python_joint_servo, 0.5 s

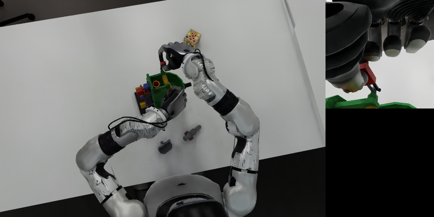R joints -92 -35 66 31 16 35 38, 425 -11 257, -7 50 -86, -99 -13 1, 8, tips -6 -87 129, -8 -108 129, 2 -77 89, 16 -82 84, 33 -86 75. L joints -72 44 -50 -15 54 -23 -35, 331 -21 219, 70 10 -71, 15 -99 0, 21, tips -4 79 133, -6 113 132, 3 80 84, 18 83 80, 32 84 73. Camera 136 38 864, 24 -4 -97, -17 -99 0
right.servo_j([-1.605, -0.619, 1.147, 0.540, 0.273, 0.614, 0.668])
right.gripper.move(0.008)
right.move_thumb(-0.006, -0.087, 0.129)
right.move_index(-0.008, -0.108, 0.129)
right.move_middle(0.002, -0.077, 0.089)
right.move_ring(0.016, -0.082, 0.084)
right.move_little(0.033, -0.086, 0.075)
left.servo_j([-1.261, 0.772, -0.874, -0.269, 0.938, -0.398, -0.610])
left.gripper.move(0.021)
left.move_thumb(-0.004, 0.079, 0.133)
left.move_index(-0.006, 0.113, 0.132)
left.move_middle(0.003, 0.080, 0.084)
left.move_ring(0.018, 0.083, 0.080)
left.move_little(0.032, 0.084, 0.073)

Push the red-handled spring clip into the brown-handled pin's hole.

right.servo_j([-1.598, -0.621, 1.145, 0.535, 0.271, 0.619, 0.659])
right.gripper.move(0.000)
right.move_thumb(-0.006, -0.086, 0.129)
left.gripper.move(0.005)
left.move_thumb(-0.005, 0.078, 0.133)
